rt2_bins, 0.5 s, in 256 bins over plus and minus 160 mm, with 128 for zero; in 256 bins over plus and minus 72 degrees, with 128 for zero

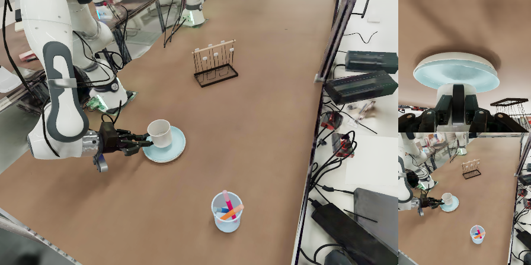R 387 -216 87, 41 71 -57, -86 51 1, 18. Camera 889 -582 738, -36 56 -75, 89 43 -11

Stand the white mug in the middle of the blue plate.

0 128 129 121 128 128 128 238
